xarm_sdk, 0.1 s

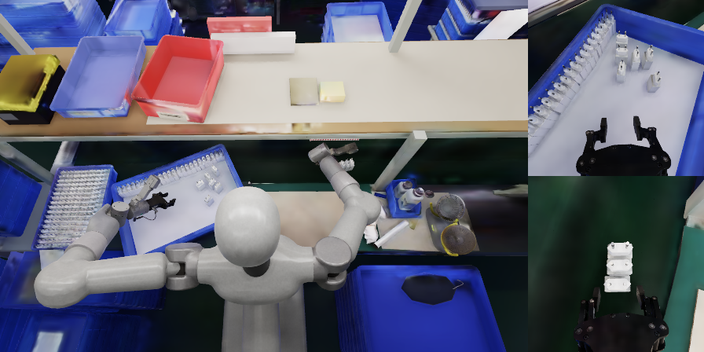R 569 -400 32, 20 -54 -82, -95 -31 -3, 57. L 345 416 154, 57 -41 -71, -58 -81 0, 42. Camera -155 -43 1313, 46 2 -89, 0 -100 -2
right.set_servo_cartesian([568.7, -400.2, 32.2, -178.2, -35.0, -72.9])
right.set_gripper_position(685)
left.set_servo_cartesian([344.6, 415.7, 153.7, 179.6, -44.9, -35.2])
left.set_gripper_position(501)

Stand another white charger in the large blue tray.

right.set_servo_cartesian([571.8, -407.3, 18.0, -180.1, -35.0, -72.8])
right.set_gripper_position(645)
left.set_servo_cartesian([344.7, 415.9, 153.8, 179.7, -44.9, -35.2])
left.set_gripper_position(506)
